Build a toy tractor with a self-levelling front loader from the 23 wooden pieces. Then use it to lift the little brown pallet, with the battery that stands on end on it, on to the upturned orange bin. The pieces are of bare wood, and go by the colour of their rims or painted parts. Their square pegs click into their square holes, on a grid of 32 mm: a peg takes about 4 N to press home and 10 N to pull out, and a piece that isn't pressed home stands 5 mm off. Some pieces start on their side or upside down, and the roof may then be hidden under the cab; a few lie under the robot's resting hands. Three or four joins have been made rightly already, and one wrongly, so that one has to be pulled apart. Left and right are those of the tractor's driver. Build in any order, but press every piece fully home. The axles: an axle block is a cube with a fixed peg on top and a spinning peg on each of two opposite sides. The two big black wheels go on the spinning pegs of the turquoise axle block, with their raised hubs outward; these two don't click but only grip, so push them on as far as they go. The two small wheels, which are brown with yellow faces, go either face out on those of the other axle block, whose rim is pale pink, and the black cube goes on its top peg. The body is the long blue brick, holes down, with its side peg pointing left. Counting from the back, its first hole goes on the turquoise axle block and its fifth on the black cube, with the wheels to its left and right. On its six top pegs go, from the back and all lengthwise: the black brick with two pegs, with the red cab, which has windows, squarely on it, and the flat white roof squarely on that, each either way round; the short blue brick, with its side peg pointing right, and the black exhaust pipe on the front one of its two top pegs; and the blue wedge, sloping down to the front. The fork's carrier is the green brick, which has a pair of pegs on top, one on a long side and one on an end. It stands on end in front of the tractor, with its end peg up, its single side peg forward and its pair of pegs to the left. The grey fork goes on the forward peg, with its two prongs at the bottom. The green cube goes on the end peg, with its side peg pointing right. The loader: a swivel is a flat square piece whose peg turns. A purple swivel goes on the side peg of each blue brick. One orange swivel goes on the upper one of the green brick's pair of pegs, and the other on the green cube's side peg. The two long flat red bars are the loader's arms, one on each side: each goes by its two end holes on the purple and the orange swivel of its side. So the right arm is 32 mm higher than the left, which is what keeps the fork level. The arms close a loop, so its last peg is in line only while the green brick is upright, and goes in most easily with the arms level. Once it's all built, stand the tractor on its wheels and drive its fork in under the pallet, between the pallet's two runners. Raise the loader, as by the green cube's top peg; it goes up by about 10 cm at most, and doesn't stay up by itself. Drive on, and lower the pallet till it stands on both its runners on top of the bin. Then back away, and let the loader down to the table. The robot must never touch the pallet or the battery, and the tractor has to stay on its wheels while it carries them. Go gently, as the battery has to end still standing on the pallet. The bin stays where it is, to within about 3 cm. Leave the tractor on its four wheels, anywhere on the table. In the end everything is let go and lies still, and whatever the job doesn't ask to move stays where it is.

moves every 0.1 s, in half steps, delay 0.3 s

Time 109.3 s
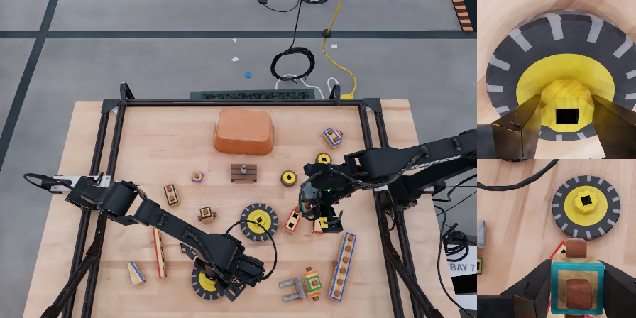C566 R532720307453585478483516597031 L475749272485597482577500436034

R442496496496504500490 L511422556499530436490
R460492498 L517432566503532427490
R479494500 L514444570511528427490
R493498499 L516446569515526425490
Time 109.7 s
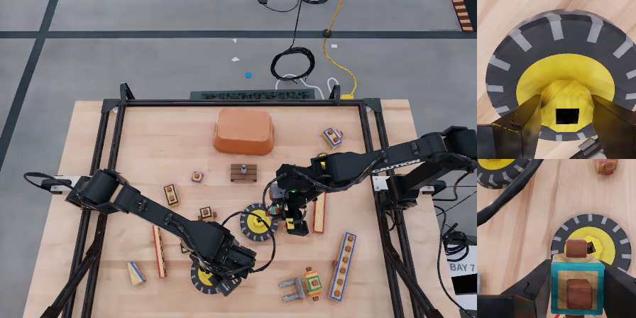C566 R514723305450582474488524596031 L475736277502598481569485429034

L518450573522522425490
L520450576527518425490
L526450579533512428490
L532452585535506432490
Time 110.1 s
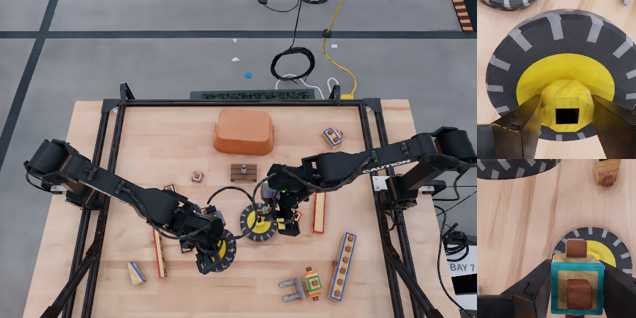C566 R511722305450583474489524596031 L479725291546587482539462416034

L547468570529500449490
L558484550520498463490
L554496522510500481490
L542506509503500494490
